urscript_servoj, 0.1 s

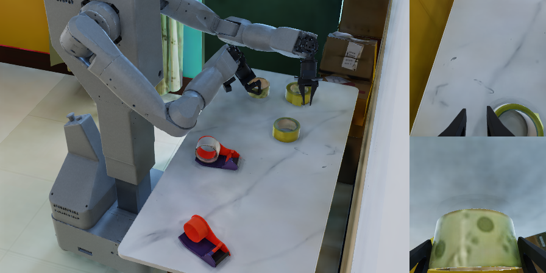R joints -55 -4 86 94 74 38 64, 438 316 67, 37 39 -84, -68 73 4, 86. L joints 45 35 -36 -83 0 39 71, 710 131 184, 23 -62 -75, -96 -29 -5, 20. Torso joints -380. Base. Head 0 54. Camera 1112 -1631 1408, -33 71 -62, 91 42 0
servoj([-0.9567, -0.0635, 1.5011, 1.6425, 1.2989, 0.6593, 1.1101]) # right
rq_move(13) # right
servoj([0.7892, 0.6053, -0.6278, -1.4406, 0.0074, 0.6814, 1.2391]) # left
rq_move(199) # left
set_torso([-0.380])
set_base([0.000, 0.000, 0.0000])
set_head([0.0000, 0.9485])

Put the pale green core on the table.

servoj([-1.0000, -0.0503, 1.5802, 1.6213, 1.2977, 0.6238, 1.0591]) # right
rq_move(47) # right
rq_move(194) # left
